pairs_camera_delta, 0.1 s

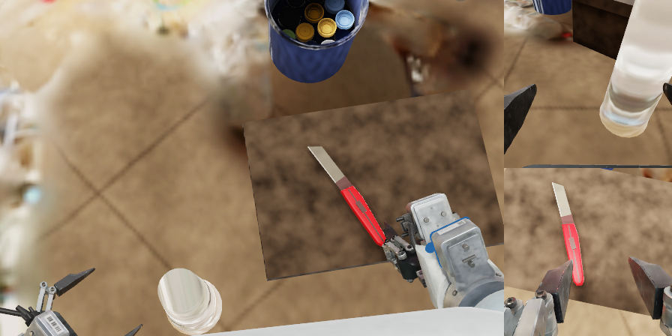R 196 65 978, -14 -32 94, 92 -40 0, 50. L -182 175 1046, 70 -48 53, 67 69 -25, 101. Camera 1205, 0 -26 -97

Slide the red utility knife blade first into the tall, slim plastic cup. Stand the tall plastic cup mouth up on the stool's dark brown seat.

R: position x=-3 y=+17 z=-7 rotation rx=-2.0 ry=-0.8 rz=-2.4 grip=+1 | L: position x=+1 y=+23 z=+10 rotation rx=+1.1 ry=+2.0 rz=+4.0
